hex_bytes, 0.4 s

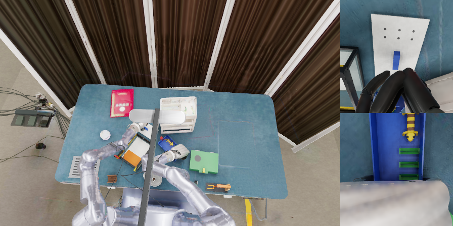R 61 1295 360, -20 98 8, 74 9 67, 84, tips -19 81 133, -31 148 144, -31 74 86, -43 74 67, -58 71 57. L -149 1278 545, 30 94 -15, 47 0 88, 20, tips 18 97 114, 44 111 140, 34 77 77, 47 83 63, 62 81 51. Camera 1320, 1 89 45, 100 -1 0

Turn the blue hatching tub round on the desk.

8008047D58027F880595A800800800800800800800800800800800800800800800800800800800800800BC7800800800800800800800800800800800800800800800
